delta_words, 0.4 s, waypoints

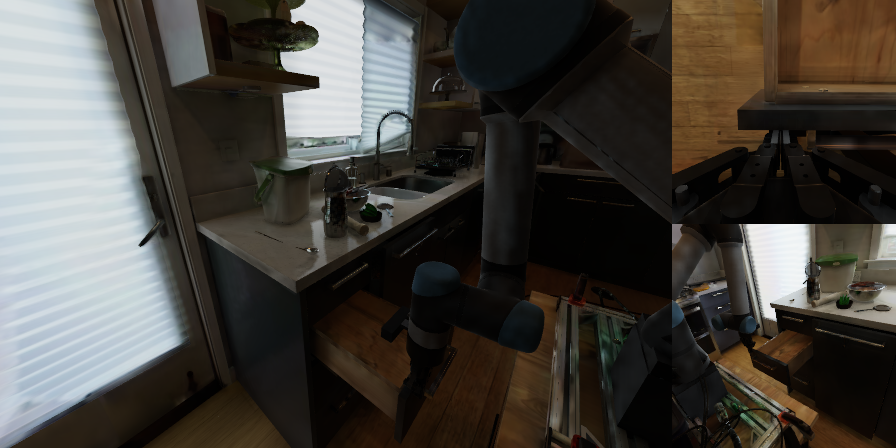R 173 540 384, 0 100 0, 67 0 74, 1. Camera 351, -1 36 93, 100 2 0

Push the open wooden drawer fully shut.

R left 22 away 21 tipaway 3 tipleft 3 close 1
